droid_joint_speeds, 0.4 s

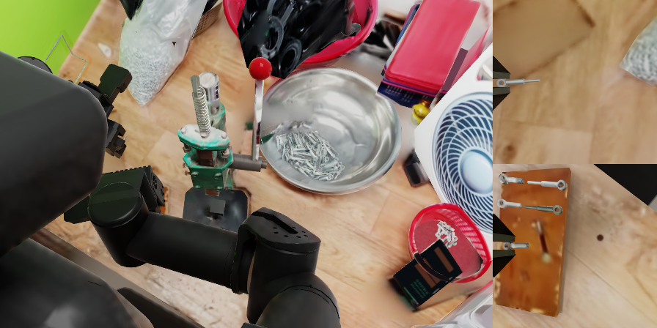R joints -39 -1 104 -87 39 61 67, 247 105 42, 11 2 -99, 79 60 10, 9. L joints -2 24 -5 -93 81 79 59, 342 267 42, 13 1 -99, 8 -100 0, 9. Camera 58 -206 947, 38 20 -90, 46 -89 0

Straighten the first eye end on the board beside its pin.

[0.09, -0.13, -0.03, -0.19, 0.05, 0.29, -0.02, 1.00, 0.00, 0.00, 0.00, 0.00, 0.00, 0.00, 0.00, 1.00]
